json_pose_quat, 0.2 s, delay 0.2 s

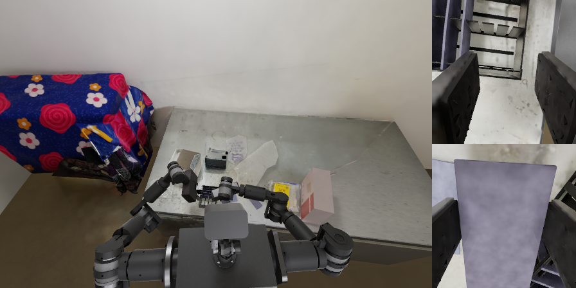R 391 -49 67, 13 -1 -99, -28 96 -5, 46. L 385 104 125, -11 -36 -93, -99 5 10, 31. Camera -113 35 1246, 62 -4 -79, -5 -100 0
{"right": {"position": [0.391, -0.049, 0.067], "rotation": [0.065, -0.145, 0.987, -0.015], "gripper": 0.046}, "left": {"position": [0.385, 0.104, 0.125], "rotation": [0.167, 0.681, -0.706, 0.093], "gripper": 0.031}}

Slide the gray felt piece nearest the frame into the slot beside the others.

{"right": {"position": [0.391, -0.047, 0.081], "rotation": [0.133, -0.281, 0.949, -0.043], "gripper": 0.040}, "left": {"position": [0.387, 0.094, 0.135], "rotation": [0.203, 0.718, -0.661, 0.079], "gripper": 0.030}}
